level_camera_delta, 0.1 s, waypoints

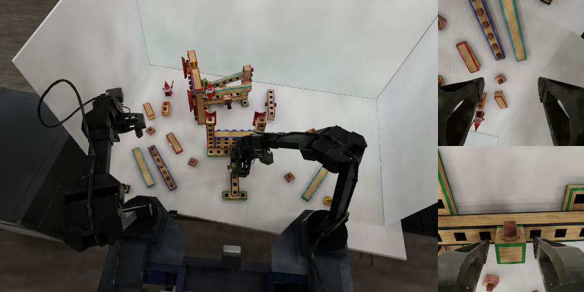R 66 932 439, -23 97 -1, -4 -2 -100, 53. L -297 743 461, -4 99 16, -98 0 -22, 61. Camera 996, 1 87 50, 100 -1 0

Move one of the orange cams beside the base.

R498500498500499499501 L500495526500500500501
